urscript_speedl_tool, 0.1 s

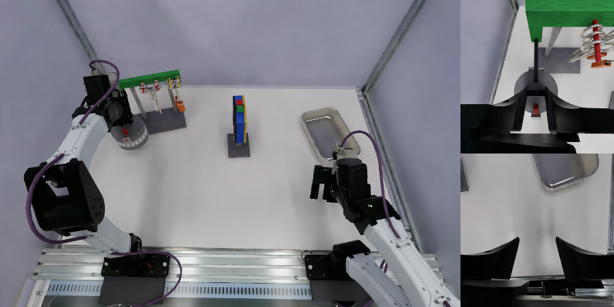R 301 751 329, 5 71 71, 100 0 -8, 84. L -373 679 559, -19 67 72, 97 1 24, 36. Camera 854, -1 85 52, 100 1 0

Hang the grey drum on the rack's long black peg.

speedl(in_tool([0.000, 0.000, 0.000, 0.00, 0.00, 0.00]), a=5) # right
rq_move(0) # right
speedl(in_tool([-0.002, -0.003, -0.001, 0.01, -0.05, -0.02]), a=5) # left
rq_move(255) # left
